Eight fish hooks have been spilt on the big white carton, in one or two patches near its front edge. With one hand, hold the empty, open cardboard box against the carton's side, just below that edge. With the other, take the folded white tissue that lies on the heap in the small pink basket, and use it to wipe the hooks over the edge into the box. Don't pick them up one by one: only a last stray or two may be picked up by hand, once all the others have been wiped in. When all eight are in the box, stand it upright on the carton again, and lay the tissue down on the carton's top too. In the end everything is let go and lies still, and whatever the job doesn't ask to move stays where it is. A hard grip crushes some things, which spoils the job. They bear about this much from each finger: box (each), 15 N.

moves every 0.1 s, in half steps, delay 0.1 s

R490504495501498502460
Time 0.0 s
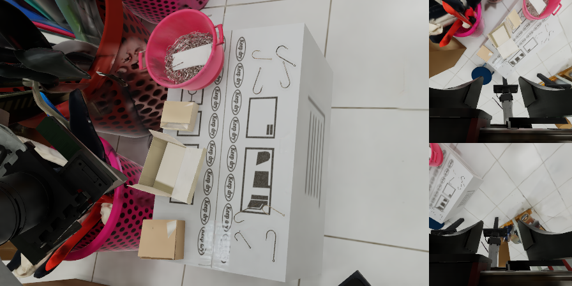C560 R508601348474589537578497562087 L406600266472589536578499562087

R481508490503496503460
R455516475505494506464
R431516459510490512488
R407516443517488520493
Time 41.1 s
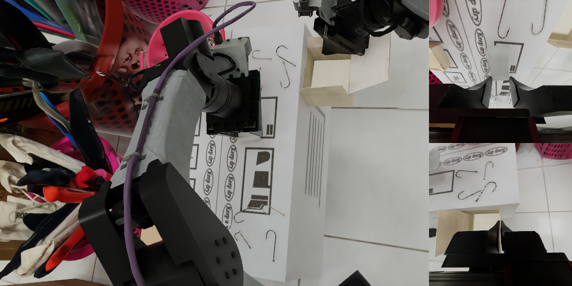C560 R461684340415551509517510598002 L430668303496599516600505494042

L537432623553502494490
L536438616550500494490
L536446619544500494490
L535454620538500492490
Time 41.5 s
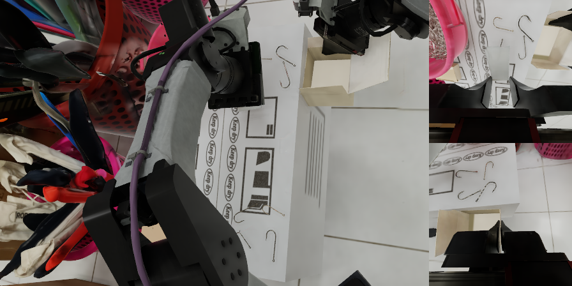C560 R461684340415551509517510598002 L433664316495595532600507494042

L530460600530502492490
L529466599525502492490
L529468599519502492490
L528466592519500492490
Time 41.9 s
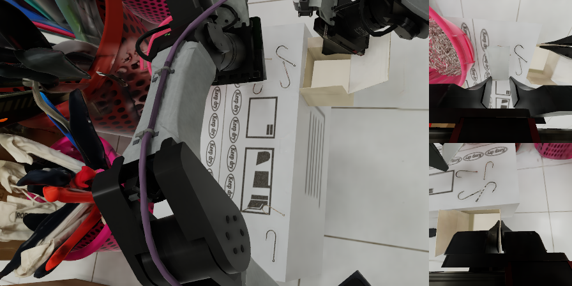C560 R461684340415551509517510598002 L433664329495592540600508494042

L531470576513500491490
L532474559511500491490
L530472563509502492490
L530474551508502491490
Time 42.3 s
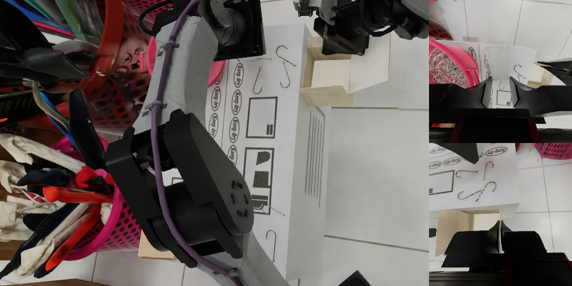C560 R461684340415551509517510598002 L433665340495590544600508495042

L530480538506502492490
L526482530506500492490
L523484527506500492490
L520486530508500494490
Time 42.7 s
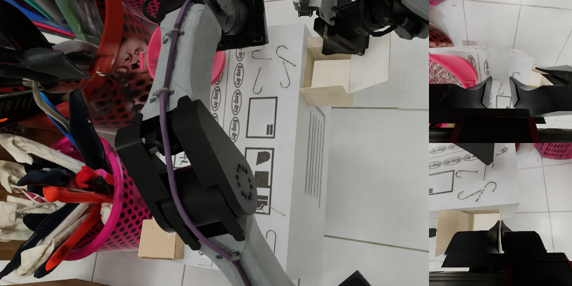C560 R461684340415551509517510598002 L434666344496590543600507494042

L519484528508500494490
L516486525509500495490
L515486524509500495490
L515486524510502497490
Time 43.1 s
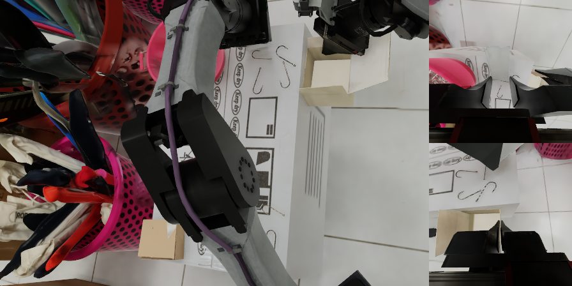C560 R461684340415551509517510598002 L435668345497591542600506494042

L515484524510502497490
L514480525512502495490
L514478525512500495490
L514476525512500495490
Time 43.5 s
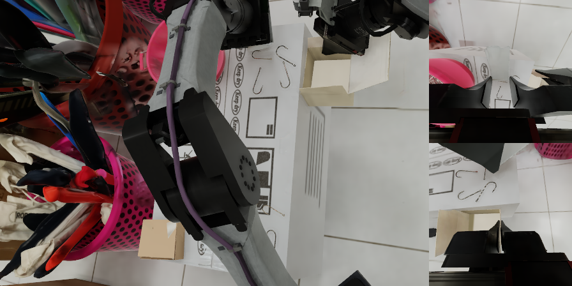C560 R461684340415551509517510598002 L436669345497591541600506494042

L515476524512502495490
L515476524512502495490
L514476525512502495490
L510478521510500497490
L507482515509500498490
L506488508
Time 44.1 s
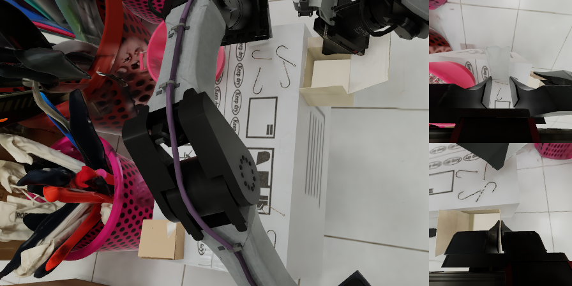C560 R461684340415551509517510598002 L436667348498589545600505494042

L506492500
L504492499
L504492499
L503494497
